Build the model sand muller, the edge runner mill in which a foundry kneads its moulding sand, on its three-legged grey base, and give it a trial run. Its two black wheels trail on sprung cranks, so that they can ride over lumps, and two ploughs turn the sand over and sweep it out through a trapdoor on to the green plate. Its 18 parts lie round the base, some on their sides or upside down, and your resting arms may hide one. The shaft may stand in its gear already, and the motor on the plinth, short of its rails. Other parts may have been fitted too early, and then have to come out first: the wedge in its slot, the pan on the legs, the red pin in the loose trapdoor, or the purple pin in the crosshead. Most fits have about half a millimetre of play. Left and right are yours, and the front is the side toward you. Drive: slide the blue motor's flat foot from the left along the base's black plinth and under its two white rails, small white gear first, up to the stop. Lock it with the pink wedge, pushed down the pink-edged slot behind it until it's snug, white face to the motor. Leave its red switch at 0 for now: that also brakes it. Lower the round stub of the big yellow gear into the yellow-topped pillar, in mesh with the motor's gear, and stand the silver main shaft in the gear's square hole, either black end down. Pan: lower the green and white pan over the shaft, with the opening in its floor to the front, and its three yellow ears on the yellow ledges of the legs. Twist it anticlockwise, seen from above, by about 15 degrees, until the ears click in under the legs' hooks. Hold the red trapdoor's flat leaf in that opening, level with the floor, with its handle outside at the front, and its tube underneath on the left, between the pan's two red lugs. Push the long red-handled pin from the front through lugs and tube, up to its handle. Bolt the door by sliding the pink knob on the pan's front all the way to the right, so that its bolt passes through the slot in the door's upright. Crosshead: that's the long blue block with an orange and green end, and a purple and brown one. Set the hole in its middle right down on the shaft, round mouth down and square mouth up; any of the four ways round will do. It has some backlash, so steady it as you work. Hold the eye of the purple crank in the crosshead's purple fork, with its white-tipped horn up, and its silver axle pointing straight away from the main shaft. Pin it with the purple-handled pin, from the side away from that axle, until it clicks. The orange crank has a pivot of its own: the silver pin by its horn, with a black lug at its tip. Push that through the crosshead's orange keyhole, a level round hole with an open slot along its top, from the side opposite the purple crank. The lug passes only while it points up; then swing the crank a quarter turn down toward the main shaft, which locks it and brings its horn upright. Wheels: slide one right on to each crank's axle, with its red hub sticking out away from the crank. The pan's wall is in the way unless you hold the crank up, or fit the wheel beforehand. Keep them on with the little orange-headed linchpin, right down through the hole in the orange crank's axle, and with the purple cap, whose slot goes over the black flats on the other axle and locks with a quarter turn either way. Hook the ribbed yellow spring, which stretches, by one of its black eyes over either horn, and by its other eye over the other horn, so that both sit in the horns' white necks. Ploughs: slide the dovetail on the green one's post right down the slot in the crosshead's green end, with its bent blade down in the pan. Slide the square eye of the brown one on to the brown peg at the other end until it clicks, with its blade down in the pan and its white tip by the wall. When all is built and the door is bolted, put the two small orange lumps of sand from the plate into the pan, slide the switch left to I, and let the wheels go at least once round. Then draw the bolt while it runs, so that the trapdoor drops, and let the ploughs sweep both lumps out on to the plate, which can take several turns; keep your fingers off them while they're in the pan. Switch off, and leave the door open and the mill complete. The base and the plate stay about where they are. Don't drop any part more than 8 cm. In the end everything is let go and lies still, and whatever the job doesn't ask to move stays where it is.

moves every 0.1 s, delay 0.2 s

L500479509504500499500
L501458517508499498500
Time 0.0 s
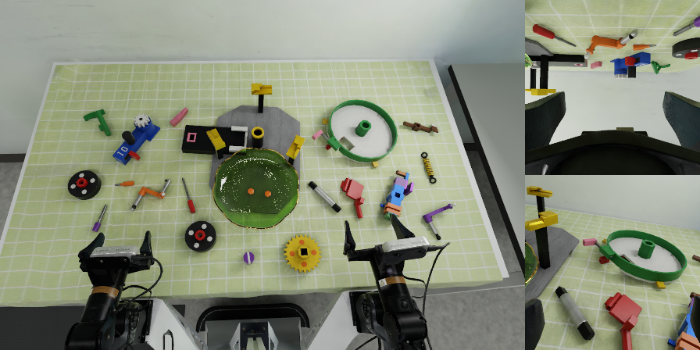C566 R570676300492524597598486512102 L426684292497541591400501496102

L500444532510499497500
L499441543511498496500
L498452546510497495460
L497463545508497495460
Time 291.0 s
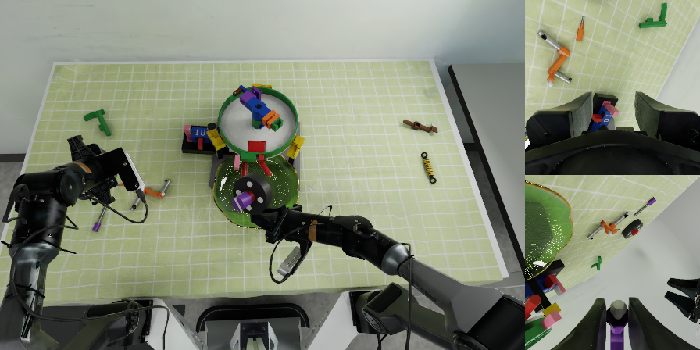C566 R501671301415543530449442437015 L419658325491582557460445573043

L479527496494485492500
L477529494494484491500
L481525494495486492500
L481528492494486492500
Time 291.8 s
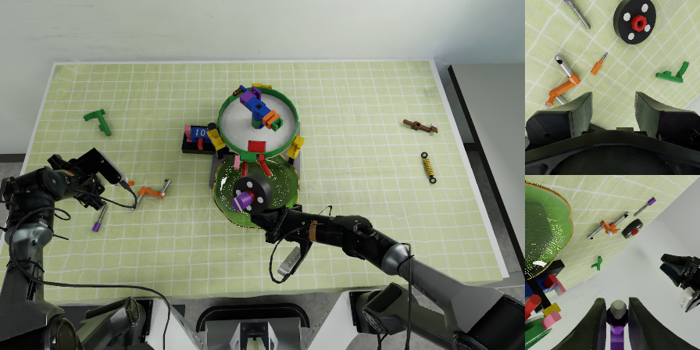C566 R501671301415543530449442437015 L405674321490590543431463562043

L486529488495487492500
L491521491496491494500
L494517492496492495500
L495516492497492495500
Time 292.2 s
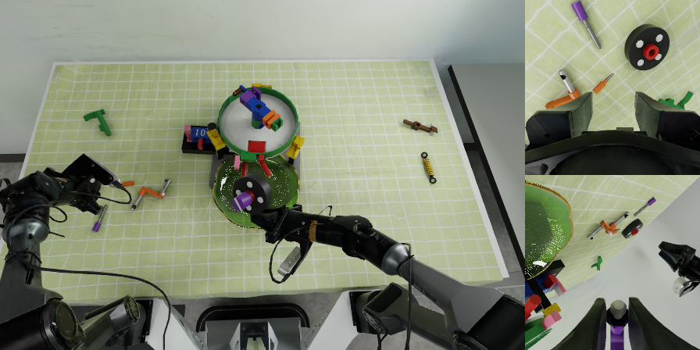C566 R501671301415543530449442437015 L400682318491593537420472553043

L495517491497492495500
L496516491497493495500
L497514492497494496500
L497512493497495497500
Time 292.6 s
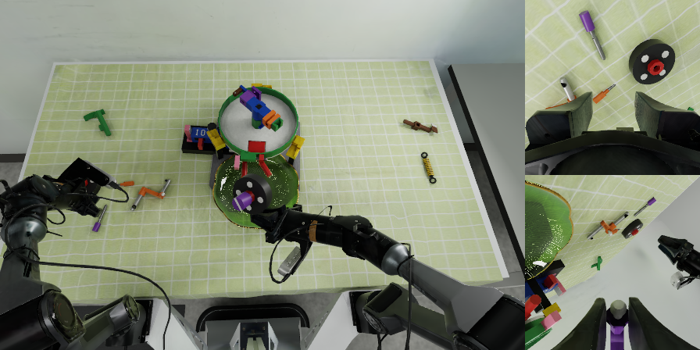C566 R501671301415543530449442437015 L398686316493594534415476548043

L498512493497495497500
L498512493498495497500
L498511494498495497500
L499509495498497497500
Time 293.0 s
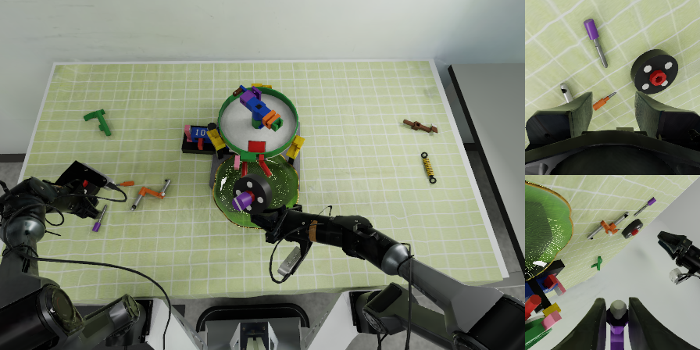C566 R501672301415543530449442437015 L396689314494595531413479545043

L501506496498498498500
L501505497
L502504497
L502504497
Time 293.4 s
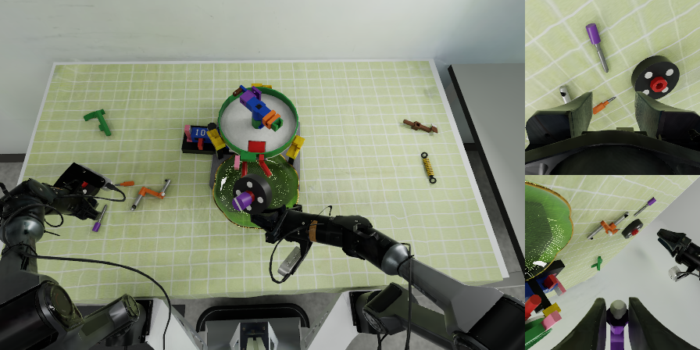C566 R501672301415543530449442437015 L395690313494595531411481542043

L502504497
L501503497
L501502498
hold
hold
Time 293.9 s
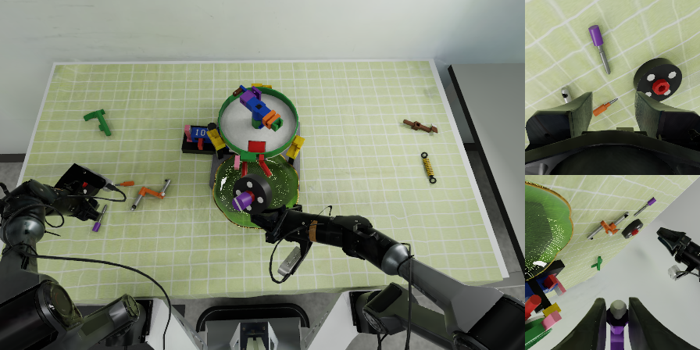C566 R501672301415543530449442437015 L396691313495595530411482542043

hold
L498511492498495497500
L496521484496491494500
L496518486497492495500
L496516488498491495500
L495515490498491495500
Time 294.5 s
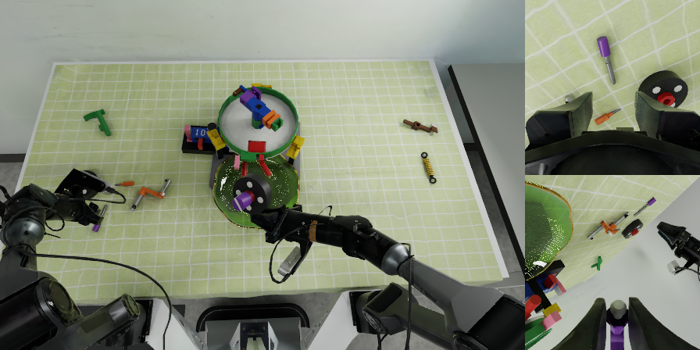C566 R501672301415543530449442437015 L396695309497597526408487537043

L495516489498491495500
L497511493498494497500
L497509494499495498500
L497508495499495498500
